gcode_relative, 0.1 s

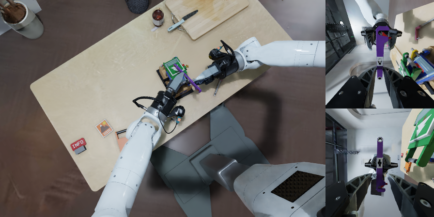R 415 -5 234, 6 99 10, 0 10 -100, 37. L 468 30 238, 45 -89 -6, 0 6 -100, 14. Camera 304 207 903, 14 -9 -99, -52 -85 0

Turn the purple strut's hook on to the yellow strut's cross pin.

T1 G91 G1 X0.3 Y2.7 Z0.1 A0.0 B0.0 C0.0 S36.8
T2 G91 G1 X0.0 Y0.0 Z0.0 A0.0 B0.0 C0.0 S0.0
